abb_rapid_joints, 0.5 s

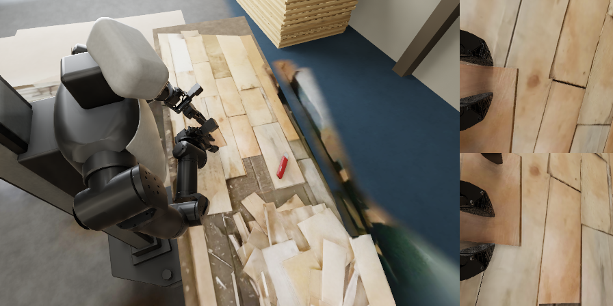R joints -19 -1 72 -89 -67 14 -66, 324 185 17, 56 23 -80, 11 -97 -20, 41. L joints 25 13 23 -128 27 71 -6, 327 340 15, 55 -10 -83, 5 -99 16, 40. Camera 145 -460 970, 20 50 -84, 93 -37 0
T_ROB_R: MoveAbsJ [-19.1,-1.3,72.0,-88.7,-67.4,14.0,-66.4], vmax, fine, tool0;
T_ROB_R: g_MoveTo 40.8;
T_ROB_L: MoveAbsJ [24.8,13.4,22.5,-128.1,27.1,71.0,-6.0], vmax, fine, tool0;
T_ROB_L: g_MoveTo 40.2;

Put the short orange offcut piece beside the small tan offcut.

T_ROB_R: MoveAbsJ [-20.7,-2.0,73.1,-91.7,-69.6,14.3,-68.7], vmax, fine, tool0;
T_ROB_R: g_MoveTo 39.3;
T_ROB_L: MoveAbsJ [25.4,15.5,23.9,-130.4,34.9,72.8,-1.5], vmax, fine, tool0;
T_ROB_L: g_MoveTo 39.6;
